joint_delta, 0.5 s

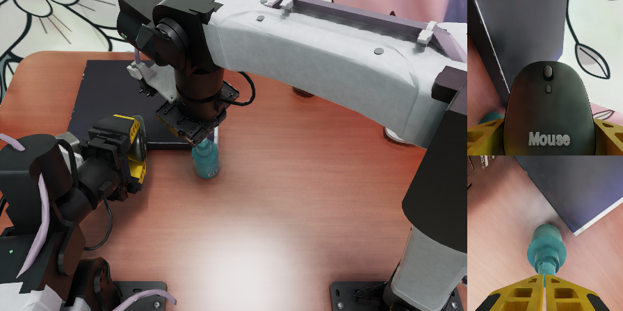R joints 51 109 95 -68 0 0, 246 80 138, 10 13 -99, 78 -62 0, 0. L joints 5 25 8 -11 24 -87, 237 184 115, 84 -33 -43, 45 -2 89, 57. Camera -29 18 581, 46 1 -89, 0 -100 -1

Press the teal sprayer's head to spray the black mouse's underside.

R499522465504500500500 L504502511501508498494
